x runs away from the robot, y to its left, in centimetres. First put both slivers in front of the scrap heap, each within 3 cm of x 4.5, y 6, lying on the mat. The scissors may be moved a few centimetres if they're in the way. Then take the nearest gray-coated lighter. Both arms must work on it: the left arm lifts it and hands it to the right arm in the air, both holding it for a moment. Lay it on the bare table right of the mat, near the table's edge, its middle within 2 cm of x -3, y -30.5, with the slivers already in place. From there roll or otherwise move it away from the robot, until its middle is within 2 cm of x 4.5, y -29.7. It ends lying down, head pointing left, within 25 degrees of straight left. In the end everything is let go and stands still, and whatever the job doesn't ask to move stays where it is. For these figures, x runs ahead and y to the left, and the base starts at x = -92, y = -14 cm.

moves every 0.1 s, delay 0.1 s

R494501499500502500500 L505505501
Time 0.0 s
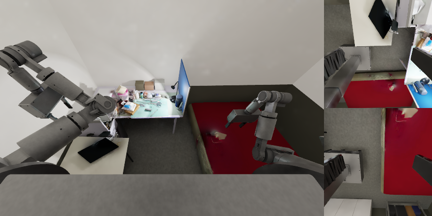C550 R630675352498600501600502503096e638658298 L367623340500600500499500600096e421607338 E500550

R487501499500505500500 L510510501
R473503497500510500500 L521520502e534506477
R461504496501513499500 L530530504500498500500e544512466
R448506495501517499500 L541539505
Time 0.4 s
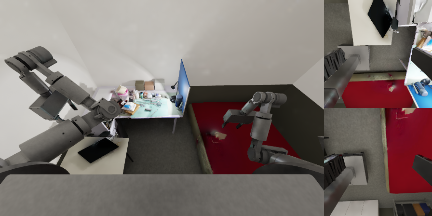C550 R620677351500600502599501488096e628660297 L376631342500600500497500600096e430612329 E500550

R439507493500521500500 L546545505499499500500
R436506492500521500500e447502489 L548547504499499500500
R435506493501522500500e447499486 L547548504500499500500
R434507493501522500500 L545549503499499501500
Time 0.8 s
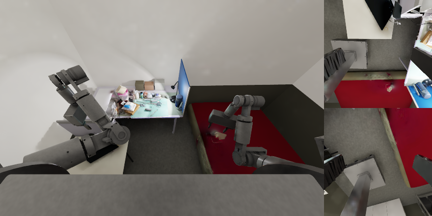C550 R593680348502600503589500454096e606660292 L397652345501600501494499600096e439629307 E500550

R434507492500521500500 L544548503
R434507491500521500500 L545548503499499500500
R434506491501521500500 L545548503
R435506491501522499500 L544548504499499501500
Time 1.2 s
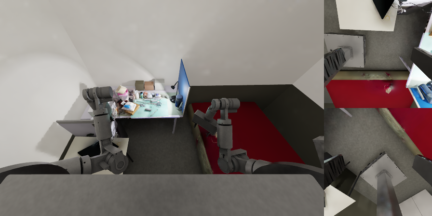C550 R565683346504600503567500426096e582656284 L417673348501600501492499600096e434645288 E500550

R435506491500522499500 L546547504499498501500e489516474
R435506491500521500500 L546547504
R436506491500521500500e472482495 L544547504500499500500
R445504492500518500500e483486504 L539540503500498500500e494506492
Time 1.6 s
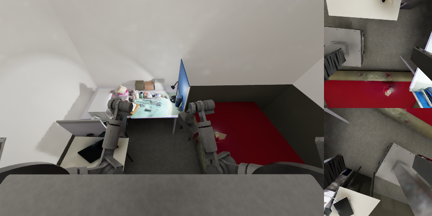C550 R537687342506600502537499407096e565648277 L438694351500600501489499599096e432650279 E500550

R457503496501514499500 L532534502
R471502497501510500500 L521523502
R482500497500505500500e500498509 L513513500499499500500
R492500499e505502511 L506506500e490505505
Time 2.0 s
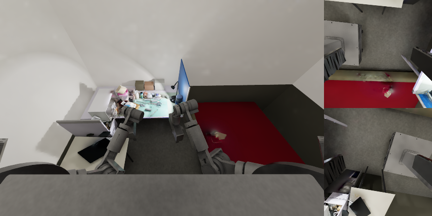C550 R522688340506600501522500402096e559644278 L448705352500600500488500599096e430651277 E500550

R499500502 Le489505505
L498500501
hold
hold
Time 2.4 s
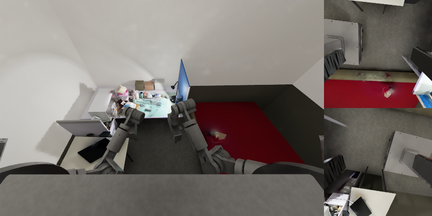C550 R522688340507600501522500402096e560644280 L448705352500600500487500599096e429652278 E500550

hold
hold
R500507500e500507500 L500507500e499507500
R500514500e500514500 L500514500e500514500
R500518500e500518500 L500517500e500518500
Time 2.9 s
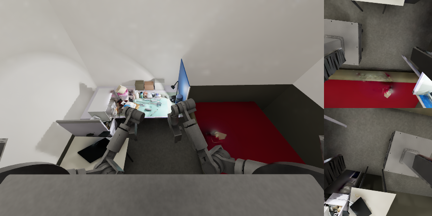C550 R522688340507600501522500402096e560644280 L449705352500600500487500599096e429652278 E500550

R500518500e500518500 L500517500e500518500
R500517500e500518500 L500518500e500518500
R500517500e500518500 L500518500e500518500
R500518500e500518499 L500518500e500517500
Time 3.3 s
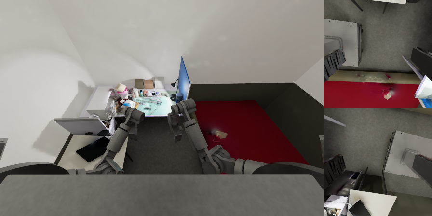C550 R522688340507600501522500402096e560644280 L449705352500600500487500599096e429652278 E500550

R500518500e500518499 L500518500e500517500
R500518500e500518500 L500517500e500517500
R500518500e500518500 L500517500e500518500
R500517500e500518500 L500518500e500518500
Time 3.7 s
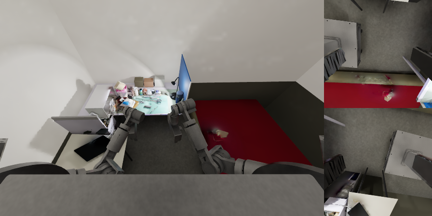C550 R522688340507600502522500402096e560644280 L448705352500600500487500599096e429652278 E500550

R500518500e500518500 L500518500e500518500
R500518500e500518499 L500517500e500517500
R500517500e500518500 L500517500e500517500
R500517500e501518500 L500518500e499517500
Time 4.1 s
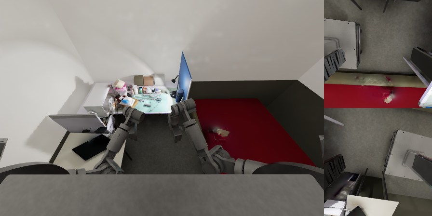C550 R522688340507600501522500402096e560644280 L448705352500600500487500599096e429652278 E500550

R500518500e501518499 L500518500e499518500
R500518500e500518499 L500517500e500518500
R500518500e500518499 L500518500e500518500
R500518500e500518500 L500518500e500518500
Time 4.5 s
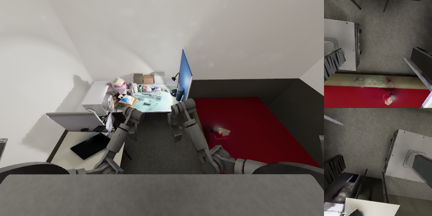C550 R522688340507600502521500402096e560644280 L448705352500600500487500599096e429652278 E500550

R500518500e501518500 L500518500e500517500
R500518500e500518500 L500518500e500517500
R500517500e500518499 L500518500e500518500
R500517500e500518499 L500518500e500518500
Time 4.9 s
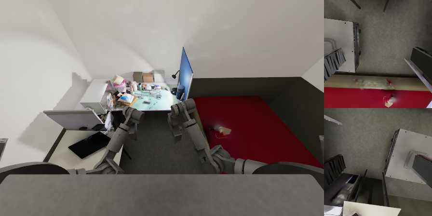C550 R522688340507600501522500402096e560644280 L448705352500600500487500599096e429652278 E500550

R500518500e500518499 L500517500e500517500
R500518500e501518500 L500517500e500517500
R500512500e501512500 L500512500e500512500
R501506500e500506499 L500506500e500506500
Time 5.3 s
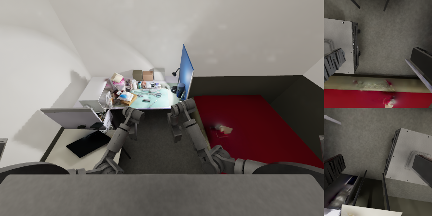C550 R522688341507600502522500402096e560643280 L449705352500600500487500599096e429652278 E500550

R500503500e500504499 L500503500e500504500
R500503500e500504500 L500503500e500505500
R501503500e499505500 L500503500e501505500
R500503500e499506500 L500503500e502506500
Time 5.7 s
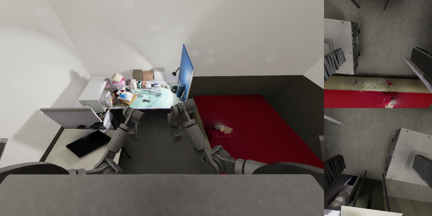C550 R522689341507600502522500402096e560645280 L449706352500600500488500599096e428653278 E500550

R500503499e498506500 L500503499e502507500
R500504500e499505499 L500504500e500505500
R500503500e500503500 L500503500e500503500
R500503500e500504500 L500503500e500504500
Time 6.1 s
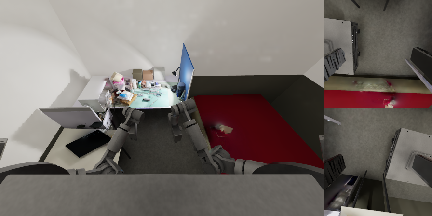C550 R522689340507600501522500402096e560644280 L449705352500600500487500599096e428652278 E500550

R500503500e499505500 L500503500e501505500
R500503500e499505500 L500504500e501505500
R500503500e498506500 L500504500e501506500
R500503500e498507500 L499503500e502507500
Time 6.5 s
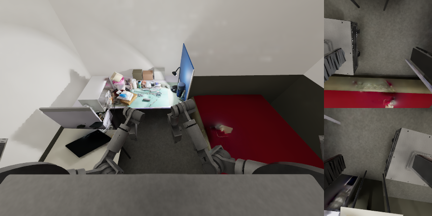C550 R523689340507600501522500402096e561644280 L448705352500600500487500599096e428652278 E500550

R500504500e500505500 L500504500e501505500
Re500502500 Le500503500
Re499502500 Le500502500
Re499502500 Le501502500
Re499502500 Le501502500
Re499502500 Le501502500
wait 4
B505501499
B510501498
B515502498
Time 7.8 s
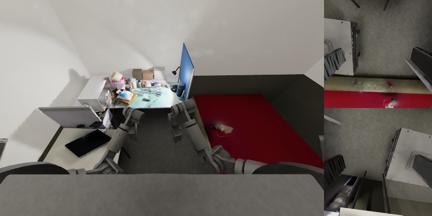C550 R523689340507600501522500402096e560644280 L448705352500600500487500599096e428652278 E500550

B518503498
B520504498
B520504498
B521504498
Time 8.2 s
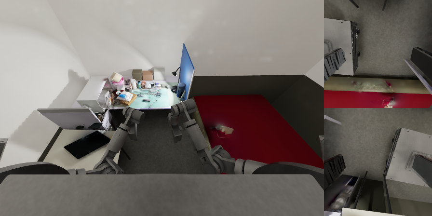C550 R523689340507600501522500402096e560644280 L448705352500600500487500599096e429652278 E500550

B521504497
B521505497
B521505497
B520505497
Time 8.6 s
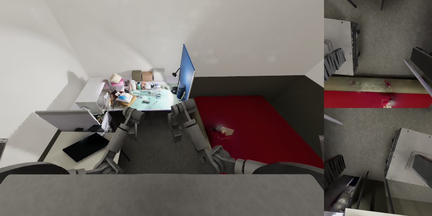C550 R523689340507600501522500402096e560644280 L448705352500600500487500599096e428652278 E500550

B520505497
B520505497
B521504497
B521504497
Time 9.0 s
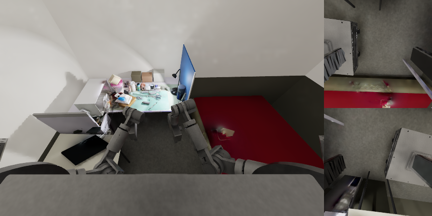C550 R523689340507600501522500402096e560644280 L448705352500600500487500599096e429652278 E500550

B521504497
B521505497
B521505497
B521505497
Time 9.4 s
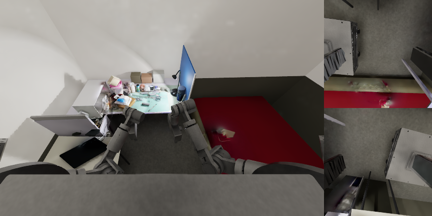C550 R523689340507600501522500402096e560644280 L448705352500600500487500599096e428652278 E500550

B520505498
B520505497
B520505497
B520505497
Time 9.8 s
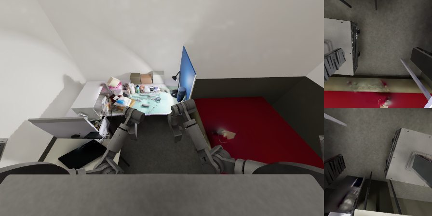C550 R523689340507600501522500402096e560644280 L448705352500600500487500599096e428652278 E500550

B521504497
B521504497
B521504497
B521505497
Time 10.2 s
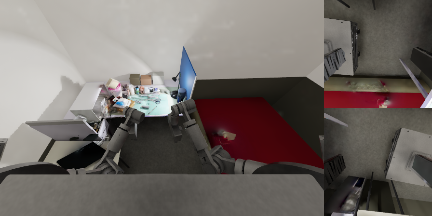C550 R523689340507600501522500402096e560644280 L448705352500600500487500599096e428652278 E500550

B521505497
B521505497
B520505497
B520505498
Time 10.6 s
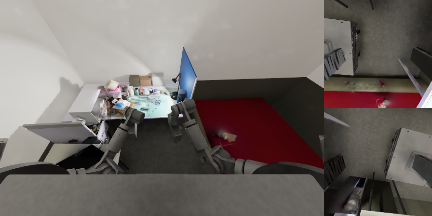C550 R523689340507600501522500402096e560644280 L448705352500600500487500599096e428652278 E500550

B520505498
B520504497
B521504497
B521504497
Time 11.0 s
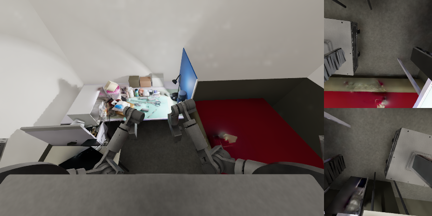C550 R523689340507600501522500402096e560644280 L448705352500600500487500599096e428652278 E500550

B521505497
B521505497
B521505497
B521505497
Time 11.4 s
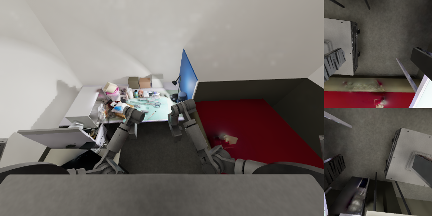C550 R523689340507600501522500402096e560644280 L448705352500600500487500599096e428652278 E500550

B520505497
B520505497
B520505497
B520504497
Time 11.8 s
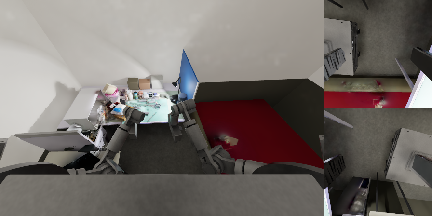C550 R523689340507600501522500402096e560644280 L448705352500600500487500599096e429652278 E500550

B521504497
B521504498
B521505497
B521505497
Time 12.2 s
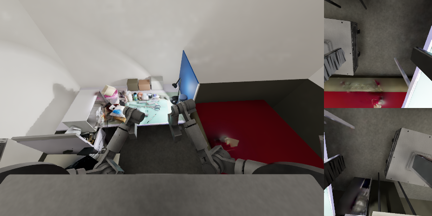C550 R523689340507600501522500402096e560644280 L448705352500600500487500599096e428652278 E500550

B521505497
B520505497
B520505497
B520505497
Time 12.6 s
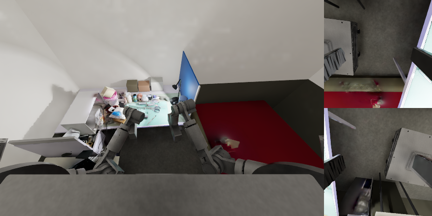C550 R523689340507600501522500402096e560644280 L448705352500600500487500599096e428652278 E500550

B520505497
B521504497
B521504497
B521504497
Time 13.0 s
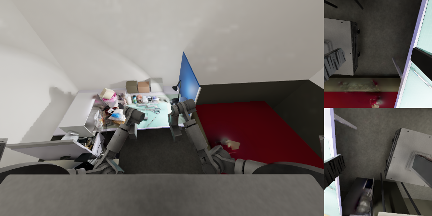C550 R523689340507600501522500402096e560644280 L448705352500600500487500599096e428652278 E500550

B521505497
B521505497
B521505498
B520505498
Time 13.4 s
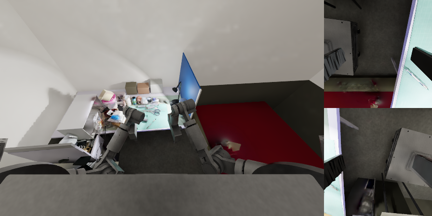C550 R523689340507600501522500402096e560644280 L448705352500600500487500599096e428652278 E500550

B520505497
B520505497
B520505497
B521505497
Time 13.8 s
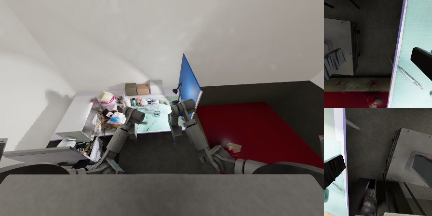C550 R523689340507600501522500402096e560644280 L448705352500600500487500599096e429652278 E500550

B521504497
B521504497
B521504497
B521505497
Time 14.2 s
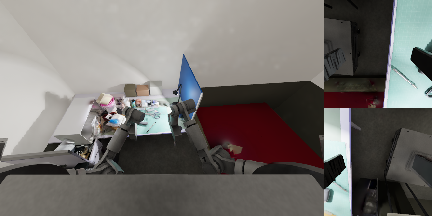C550 R523689340507600501522500402096e560644280 L448705352500600500487500599096e428652278 E500550

B520505497
B520505497
B520505497
B520505497
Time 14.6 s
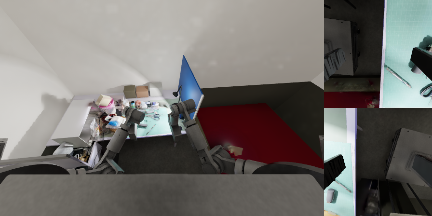C550 R523689340507600501522500402096e560644280 L448705352500600500487500599096e428652278 E500550

B521505497
B521505497
B521505497
B521505497
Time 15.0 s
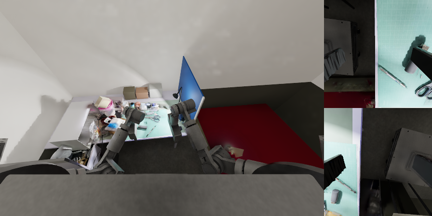C550 R523689340507600501522500402096e560644280 L448705352500600500487500599096e428652278 E500550

B520504498
B520504498
B520504497
B520505497
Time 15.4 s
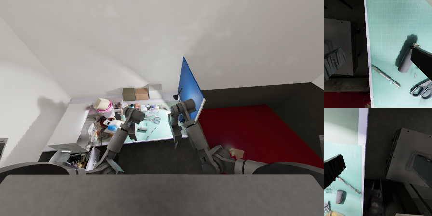C550 R523689340507600501522500402096e560644280 L448705352500600500487500599096e428652278 E500550

B521505497
B521505497
B521505497
B521505497
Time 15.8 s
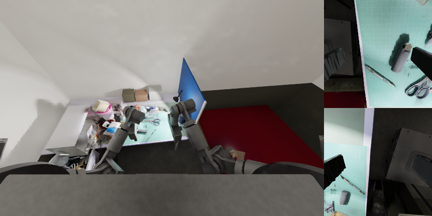C550 R523689340507600501522500402096e560644280 L448705352500600500487500599096e428652278 E500550

B520505497
B520505497
B520505497
B520505497
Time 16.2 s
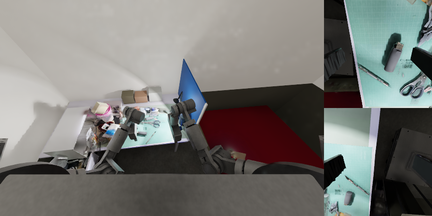C550 R523689340507600501522500402096e560644280 L448705352500600500487500599096e428652278 E500550

B521504497
B521504498
B521504497
B521505497
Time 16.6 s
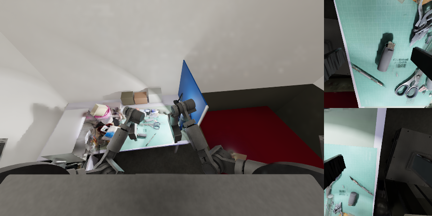C550 R523689340507600501522500402096e560644280 L448705352500600500487500599096e428652278 E500550

B520505497
B520505497
B520505497
B520505497
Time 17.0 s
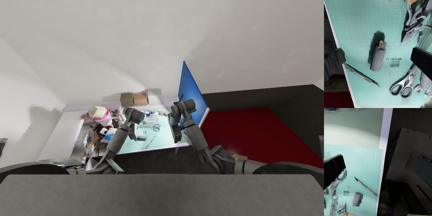C550 R523689340507600501522500402096e560644280 L448705352500600500487500599096e428652278 E500550

B521505497
B521505497
B516504498
B511503499
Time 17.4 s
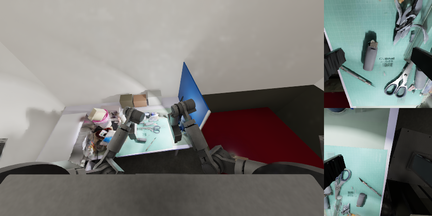C550 R523689340507600501522500402096e560644279 L448705352500600500487500599096e429652277 E500550

B506502499
hold
hold
hold
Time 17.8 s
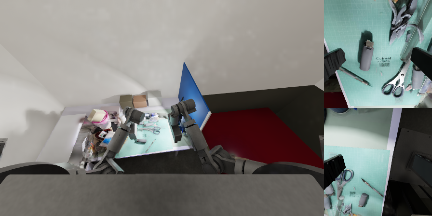C550 R523689340507600501522500402096e560644280 L448705352500600500487500599096e429652278 E500550

hold
L505502502500499500492
L510504503500497500492
L522508506500493500475
L533511509500490500477e501495515
L540513510500488500464e502493519
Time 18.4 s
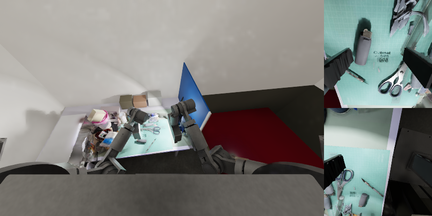C550 R523689340507600501522500402096e560644280 L459709354500600500477500597068e432649281 E500550

L541515513500487501469
L536517510500490500474
L528520508500492500480
L515518504500496500494
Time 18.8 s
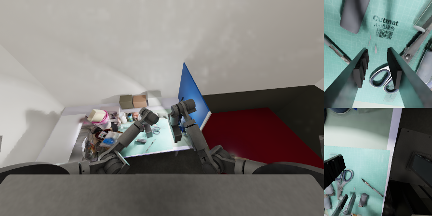C550 R523689340507600501522500402096e560644280 L474717358500600500461500592022e434645287 E500550

L503512501
L500507500
hold
hold
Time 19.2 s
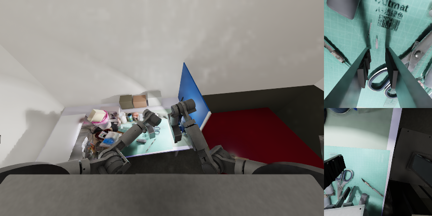C550 R523689340507600501522500402096e560644280 L475720359500600500461500592021e434644289 E500550

hold
L499504499500500500488
L497507497500500500488
L497507497
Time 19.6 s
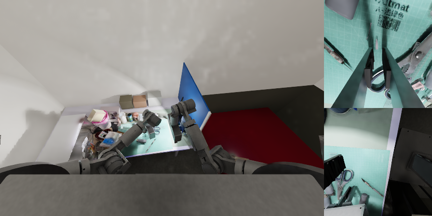C550 R523689340507600501522500402096e560644280 L475721358500600500461500592009e434644289 E500550

L499506499
L500504500
L500502500
Le495503503
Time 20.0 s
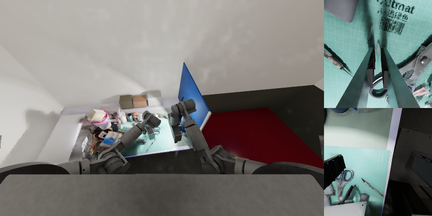C550 R523689340507600501522500402096e560644280 L474723358500600500461500592008e433645289 E500550

Le495503503
L499501501500500500492
L500501500500500500492
hold
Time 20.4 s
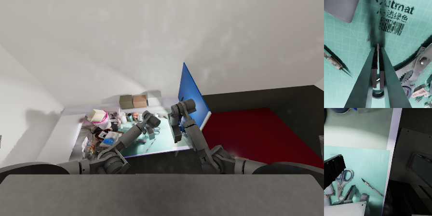C550 R523689340507600501522500402096e560644280 L474723358500600500461500592002e433645289 E500550

hold
hold
L500496500
L500491500
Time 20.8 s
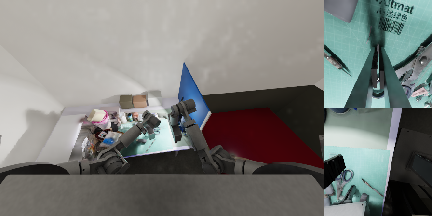C550 R523689340507600501522500402096e560644280 L474722358500600500460500592002e432646289 E500550

L495485499
L490481498
L490488498
L490495498
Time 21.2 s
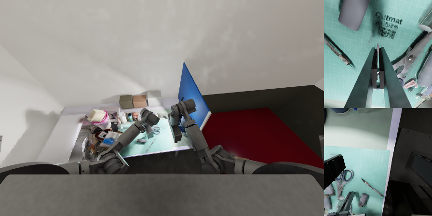C550 R523689340507600501522500402096e560644280 L471716357500600500460500592002e432646288 E500550

L494498499
Le494503503
Le495503503
hold
